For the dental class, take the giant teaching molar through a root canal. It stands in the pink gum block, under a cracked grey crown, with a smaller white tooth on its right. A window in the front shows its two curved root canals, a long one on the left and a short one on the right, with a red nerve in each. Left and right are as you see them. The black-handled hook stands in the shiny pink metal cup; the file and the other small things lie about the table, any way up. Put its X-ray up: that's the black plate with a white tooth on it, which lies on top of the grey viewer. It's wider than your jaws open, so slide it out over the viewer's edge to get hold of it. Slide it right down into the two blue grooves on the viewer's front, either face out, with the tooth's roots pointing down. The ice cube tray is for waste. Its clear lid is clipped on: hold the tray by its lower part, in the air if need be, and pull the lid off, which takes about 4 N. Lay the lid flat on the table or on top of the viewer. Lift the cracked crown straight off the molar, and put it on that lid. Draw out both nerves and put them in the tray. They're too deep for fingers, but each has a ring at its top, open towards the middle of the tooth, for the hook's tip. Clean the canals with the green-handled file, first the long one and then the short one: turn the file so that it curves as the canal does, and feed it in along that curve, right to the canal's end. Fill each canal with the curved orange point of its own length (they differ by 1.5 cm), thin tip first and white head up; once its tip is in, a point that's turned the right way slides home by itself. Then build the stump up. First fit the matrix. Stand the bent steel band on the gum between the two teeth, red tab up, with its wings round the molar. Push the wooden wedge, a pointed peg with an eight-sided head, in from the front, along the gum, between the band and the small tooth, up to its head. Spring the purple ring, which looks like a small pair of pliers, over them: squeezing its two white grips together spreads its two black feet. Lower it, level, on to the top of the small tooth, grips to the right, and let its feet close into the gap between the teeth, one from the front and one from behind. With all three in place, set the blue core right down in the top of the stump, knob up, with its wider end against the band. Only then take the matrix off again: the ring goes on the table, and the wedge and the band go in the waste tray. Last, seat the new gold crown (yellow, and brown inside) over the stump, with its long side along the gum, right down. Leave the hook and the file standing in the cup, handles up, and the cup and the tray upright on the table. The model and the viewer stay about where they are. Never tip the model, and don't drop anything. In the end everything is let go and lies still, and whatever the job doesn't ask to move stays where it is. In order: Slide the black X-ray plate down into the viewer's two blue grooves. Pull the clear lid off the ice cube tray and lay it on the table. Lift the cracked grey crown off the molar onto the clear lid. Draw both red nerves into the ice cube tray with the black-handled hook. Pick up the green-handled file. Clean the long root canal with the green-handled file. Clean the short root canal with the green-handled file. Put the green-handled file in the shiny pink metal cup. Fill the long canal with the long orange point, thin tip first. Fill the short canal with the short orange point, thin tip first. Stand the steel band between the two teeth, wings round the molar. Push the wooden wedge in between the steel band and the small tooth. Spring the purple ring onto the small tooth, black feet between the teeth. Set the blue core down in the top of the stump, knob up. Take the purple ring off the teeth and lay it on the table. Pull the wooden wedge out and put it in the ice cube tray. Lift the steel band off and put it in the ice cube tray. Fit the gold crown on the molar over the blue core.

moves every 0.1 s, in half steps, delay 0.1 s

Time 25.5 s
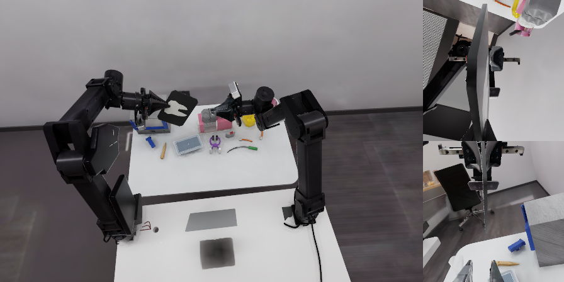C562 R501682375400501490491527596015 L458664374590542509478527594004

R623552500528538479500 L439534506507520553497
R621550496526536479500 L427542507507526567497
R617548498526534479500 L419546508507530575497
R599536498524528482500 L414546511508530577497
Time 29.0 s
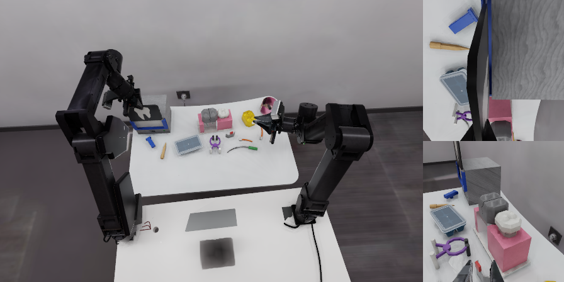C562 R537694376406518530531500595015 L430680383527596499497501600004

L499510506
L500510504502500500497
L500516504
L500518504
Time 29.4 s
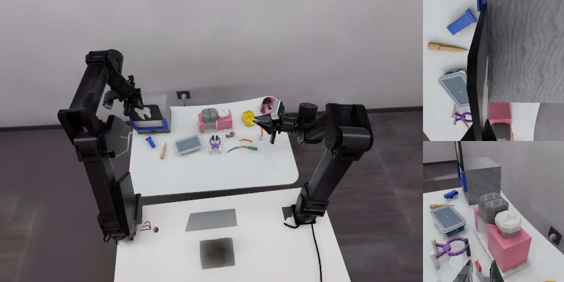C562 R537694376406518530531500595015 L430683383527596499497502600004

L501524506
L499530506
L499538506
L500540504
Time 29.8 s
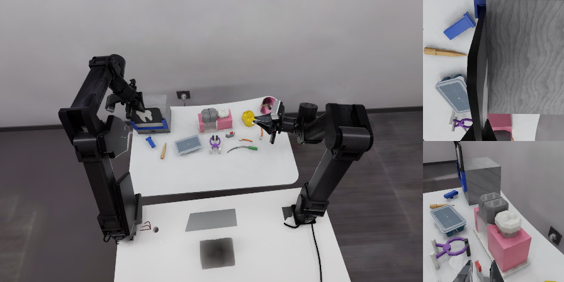C562 R537694376406518530531500595015 L430689383527596499497502600004

L500536504
L500530504
L500522502
L500514500500500500497
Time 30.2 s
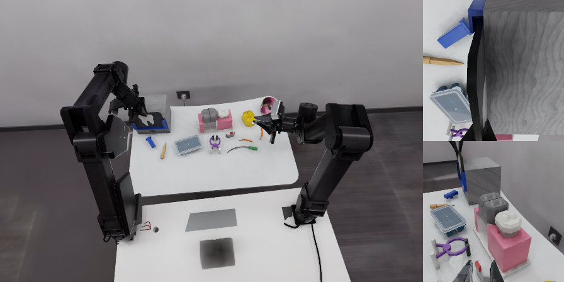C562 R537694376406518530531500595015 L430695383527596499497502600004

L500506500
hold
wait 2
L500502500498500500514
L500502500498500500514
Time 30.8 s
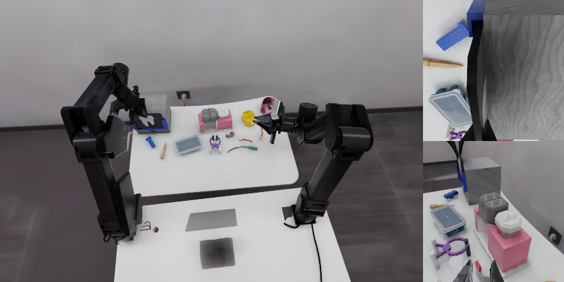C562 R537694376406518530531500595015 L430696383527596499497502600005

L500502500500500500511
hold
hold
hold
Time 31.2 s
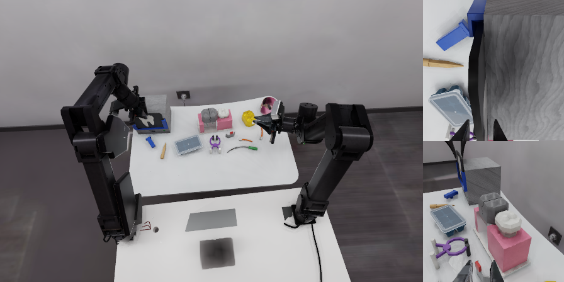C562 R537694376406518530531500595015 L430696383527596499497502600017

hold
L500498500
L498496498
L495484493496500500500
L491474491
L489448491
L487430491496498500500
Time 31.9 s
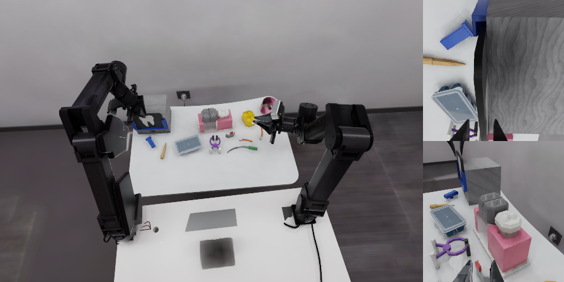C562 R537694376406518530531500595015 L429691383527596498497503600017

L499430494500494500500
L509444495500490500500
L541468490502486500500
L566484485504484500500
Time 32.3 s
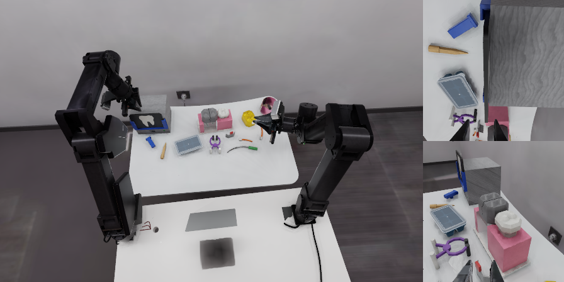C562 R537694376406518530531500595015 L430681382527596501492502600017

L597514476504482500540
L609534471502478500540
L613552471502476500540
L609564475504474498537
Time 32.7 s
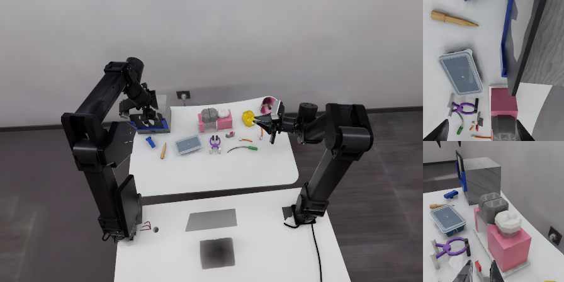C562 R537694376406518530531500595015 L451687375526596502483502599062

L599582480504474498525
L592592481504474498510
L578586486504478498500
L565578488502482498500
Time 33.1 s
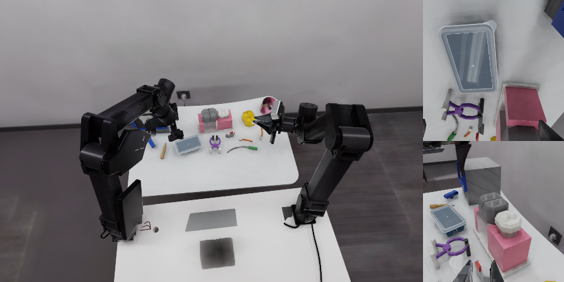C562 R537694376406518530531500595015 L466702370526596505473502596087

L541554494502488498500
L525534494500494500500
L510514499
L504506498
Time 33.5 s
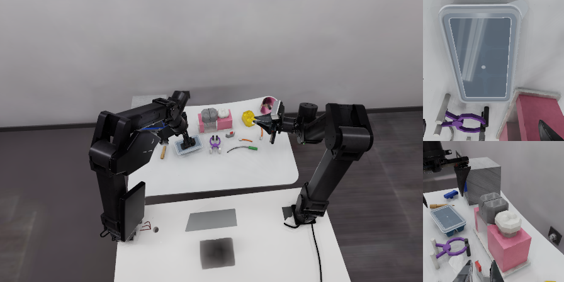C562 R537694376406518530531500595015 L474712368526596507468502595087

hold
hold
L506518501
L512532503502498498500
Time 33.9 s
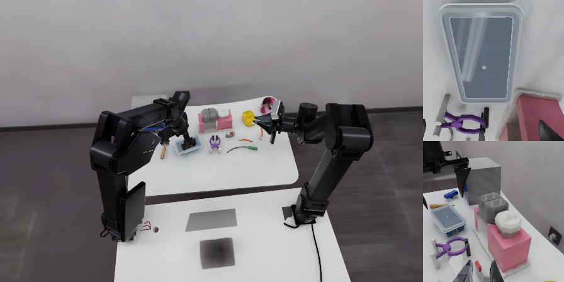C562 R537694376406518530531500595015 L474713368526596507467502594087

L514548503
L515552508
L513544507
L509532507
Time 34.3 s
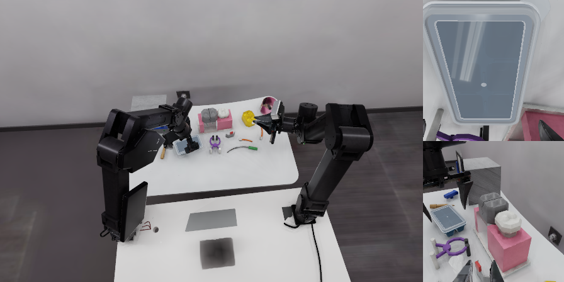C562 R537694376406518530531500595015 L476721368526596508466502594087

L506522505
L504518502500500500500
L502508500
hold
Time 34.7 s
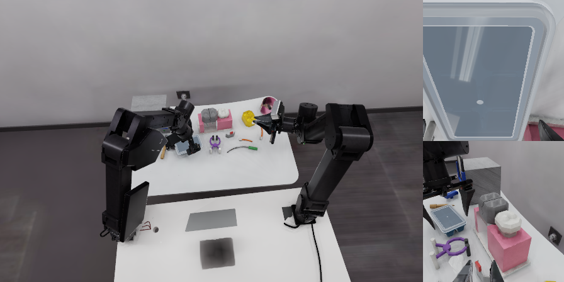C562 R537694376406518530531500595015 L477726368526596508466501594087

L500498500498500500460
L500498500498500500460
L500498500500500500460
L500500500500500500460
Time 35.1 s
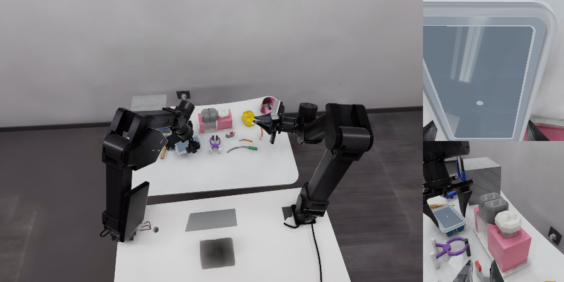C562 R537694376406518530531500595015 L477725369526596507466502594068

L500500500500500500460
L500500500500500500460
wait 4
R495512487498496498500 L500482496
R488526475498492496500 L499466492498500502490
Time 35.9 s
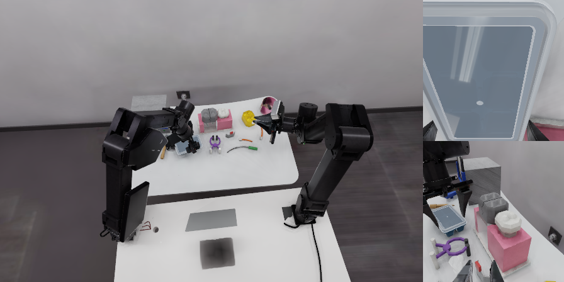C562 R537695376406518530530500595015 L477725368526596507466502594068

R480542456497488492500 L504458484
R475552445497486488500 L508460479500502500490
R469568433498482484540 L519466454502508498490
R463578424500480480540 L529470433502512498490
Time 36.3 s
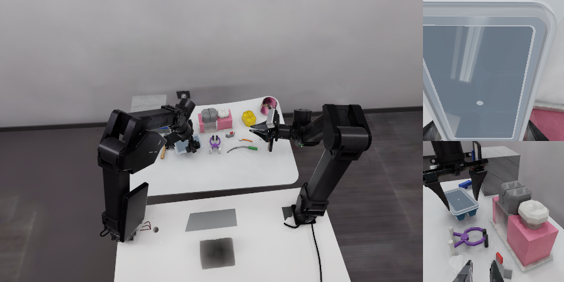C562 R532702366405524520521500598028 L478718364525597506468502595068

R460584418502478478540 L542474420502516498490
R460582418504478478529 L548478420502516498490
R462580420502478480516 L560490426502518498490
R461576424502478480505 L571500433502518498490
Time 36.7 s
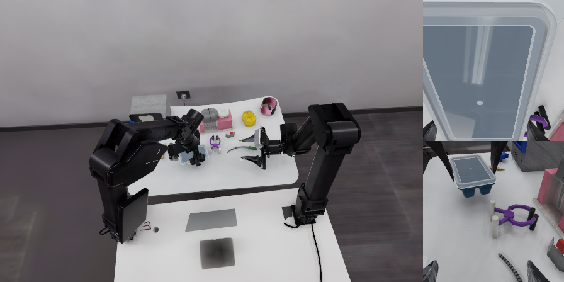C562 R524717349407535505505499600074 L488715348526596503480502598068

R468566435500482484500 L580510442502518498490
R474556443497486486500 L584516448502516498490
R482540462499492490500 L574522463500514498490
R489528473499494494500 L563522476500510498490
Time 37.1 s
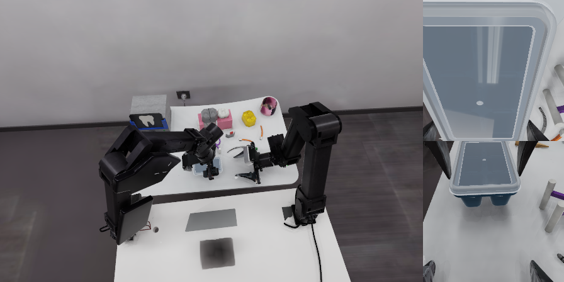C562 R518727337410543494493500600075 L503718337527596500492502600068

R497514490 L531532491
R500506496 L508540497
R502504498 L498534502
R502506496 L500522502
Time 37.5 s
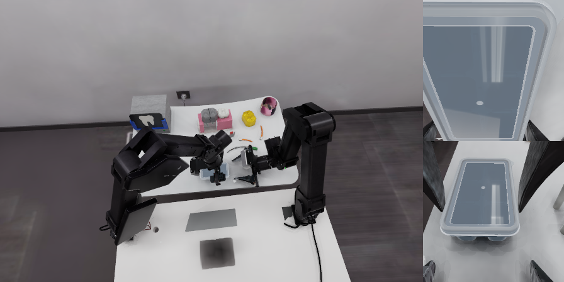C562 R518728336410543493492499600075 L506725335527596500494502600068

R502506496 L502508504
R502504498 L502502502
R502504498
R502504496
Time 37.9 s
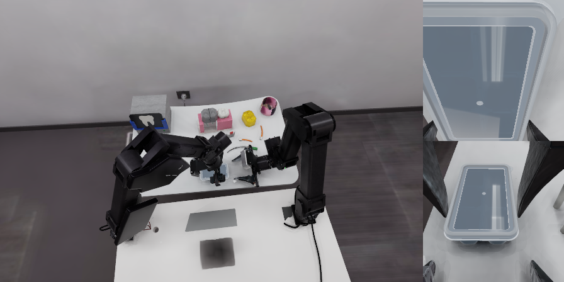C562 R518728336410544493492500600075 L506725335527596500494502600068

R502502498
hold
hold
hold
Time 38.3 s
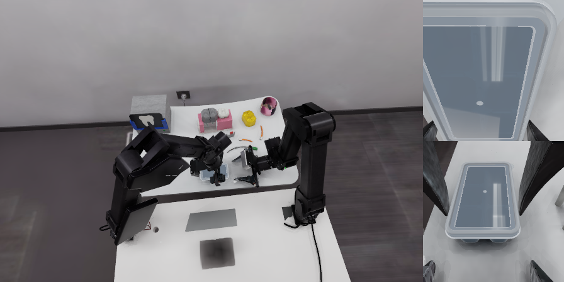C562 R518729336410544493492501600075 L506726335527596500494502600068

hold
R482508502500502500500
R465516505500504500500
R455518506
R455514508502504502500
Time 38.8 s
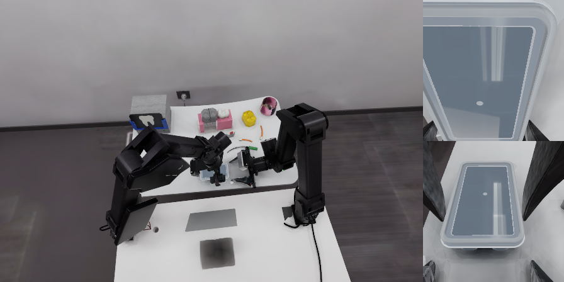C562 R513731336411544493493501600075 L506726335527596500494502600068

R464512502
R474510497
R486504499500500502500
R496500500
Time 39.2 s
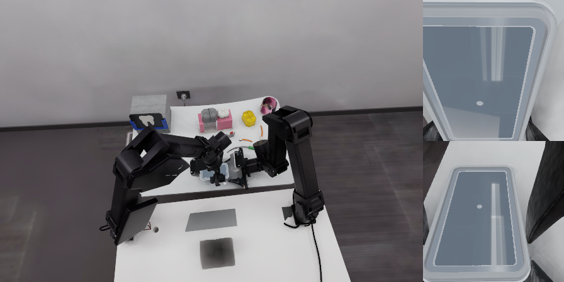C562 R508733336410544494493500600075 L506726335527596500494502600068

R500500500500498500460
R502500498500498500460
R502500498498500500460
R500500500498500502460
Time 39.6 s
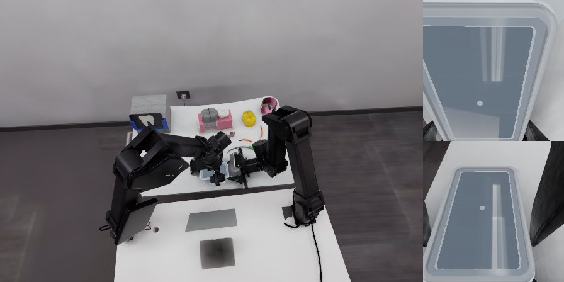C562 R508733336410544493492499600054 L506725336528596501494501600068

R500500500498500502460
R500500500498500502460
hold
hold
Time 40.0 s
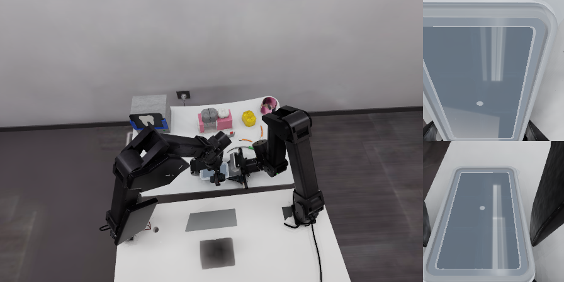C562 R508733336410543493492500600054 L506725336528596501494501600068

hold
hold
L498492498498502502490
L498482498
